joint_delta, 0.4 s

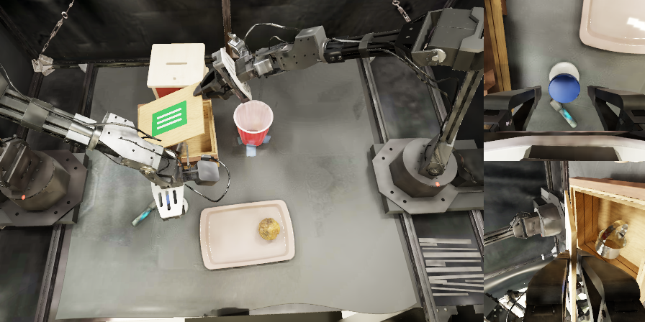R joints -31 16 19 100 33 -24, 168 67 176, -10 91 -41, -2 -41 -91, 5. L joints -10 7 28 1 54 -22, -54 136 62, 0 -1 -100, -98 -19 1, 62. Camera -319 -28 818, 43 0 -90, -3 -100 -1

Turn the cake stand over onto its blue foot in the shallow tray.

R500510503513490495495 L504509506500486500501
